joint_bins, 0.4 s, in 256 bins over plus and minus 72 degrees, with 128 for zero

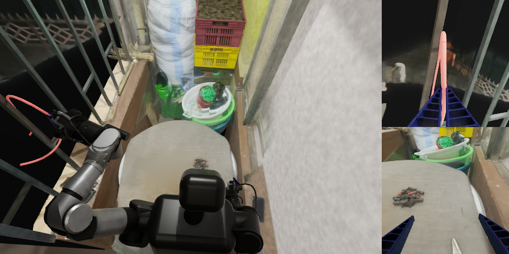R joints 31 -18 14 -118 -3 3 -84, 338 -213 110, 95 16 -28, 16 -99 0, 103. L joints -38 152 -15 -120 52 88 -22, 300 573 776, 32 93 17, 90 -35 24, 8. Camera -143 12 1384, 57 2 -82, 6 -100 2

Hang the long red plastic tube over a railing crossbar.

128 128 128 128 128 128 128 255 138 117 119 123 119 128 116 0
